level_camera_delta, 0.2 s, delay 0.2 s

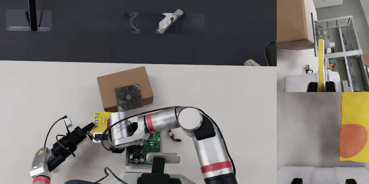R -107 1112 192, -14 99 0, 3 0 100, 48. L -230 1128 269, 75 2 66, 11 -99 -9, 6. Camera 1261, -1 93 36, 100 1 0

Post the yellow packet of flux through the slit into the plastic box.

R500500500500500500486 L487504401493502495494
